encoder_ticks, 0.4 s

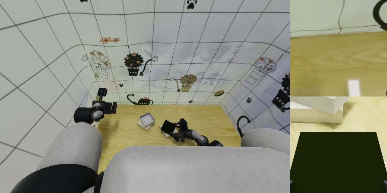R joints 31 51 -8 -115 11 -7 -36, 378 -114 46, 47 78 -42, 85 -52 -1, 69. L joints 28 27 23 -145 24 65 -10, 467 289 179, 74 -8 -67, -9 -100 1, 89. Torso joints 686. Base. Camera 63 58 686, 69 1 -72, 1 -100 0
2400,2627,1953,742,2174,1963,1642,69,2369,2360,2306,402,2319,2783,1935,89,686,0,0,2048

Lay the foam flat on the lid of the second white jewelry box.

2396,2615,1950,758,2167,1954,1639,67,2369,2360,2306,402,2319,2783,1935,89,686,0,0,2048
